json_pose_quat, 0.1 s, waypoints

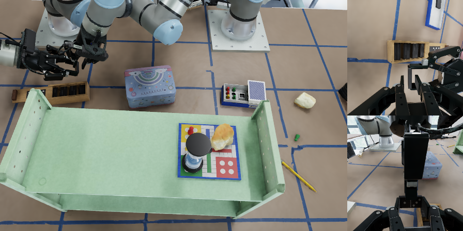R 299 -272 92, -15 85 -50, 98 17 -1, 47. L 295 -251 105, 7 -49 -87, 16 -85 49, 27. Camera 889 38 807, -49 5 -87, 1 100 5
{"right": {"position": [0.299, -0.272, 0.092], "rotation": [0.387, -0.556, -0.662, -0.321], "gripper": 0.047}, "left": {"position": [0.295, -0.251, 0.105], "rotation": [0.255, 0.963, 0.089, 0.015], "gripper": 0.027}}

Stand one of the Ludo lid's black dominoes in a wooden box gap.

{"right": {"position": [0.298, -0.271, 0.092], "rotation": [0.384, -0.555, -0.666, -0.318], "gripper": 0.007}, "left": {"position": [0.296, -0.254, 0.100], "rotation": [0.257, 0.962, 0.089, 0.021], "gripper": 0.000}}
